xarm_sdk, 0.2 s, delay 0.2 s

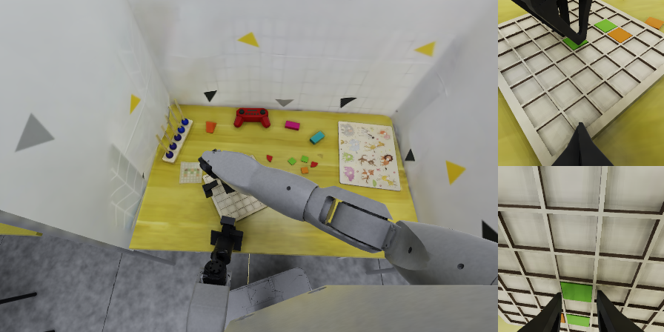R 510 -20 25, -11 -30 -95, 98 13 -15, 29. L 389 37 23, 74 -43 -51, -50 -86 -1, 0. Base. Head -17 64. Camera 178 37 886, 42 -13 -90, -31 -95 -1
right.set_servo_cartesian([510.0, -20.3, 25.2, -171.1, 16.1, 99.8])
right.set_gripper_position(275)
left.set_servo_cartesian([389.2, 36.6, 22.6, -179.2, -59.2, -30.9])
left.set_gripper_position(0)
base.move(0.0, 0.0, 0.0)
head.move(-17.5, 64.5)

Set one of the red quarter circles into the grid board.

right.set_servo_cartesian([512.7, -20.5, 42.4, -170.6, 14.4, 102.7])
right.set_gripper_position(546)
left.set_servo_cartesian([386.5, 37.6, 20.9, -179.3, -57.6, -30.5])
